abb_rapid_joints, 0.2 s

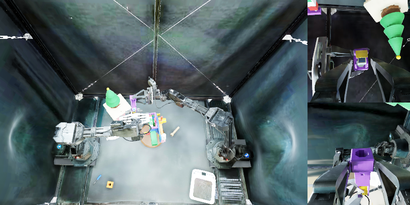R joints -38 24 -10 -76 -48 161, 250 118 343, -14 99 0, -1 0 -100, 35. L joints 1 5 -14 46 101 91, 169 113 354, 70 11 -71, -15 99 1, 29. Camera -217 19 1256, 44 -1 -90, 1 -100 2
T_ROB_R: MoveAbsJ [-38.2,23.7,-10.1,-76.0,-47.5,160.9], vmax, fine, tool0;
T_ROB_R: g_MoveTo 35.5;
T_ROB_L: MoveAbsJ [1.4,5.1,-13.9,45.6,101.2,91.2], vmax, fine, tool0;
T_ROB_L: g_MoveTo 29.3;

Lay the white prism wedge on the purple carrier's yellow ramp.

T_ROB_R: MoveAbsJ [-38.4,23.8,-10.2,-76.0,-47.6,160.8], vmax, fine, tool0;
T_ROB_R: g_MoveTo 0.0;
T_ROB_L: g_MoveTo 29.9;
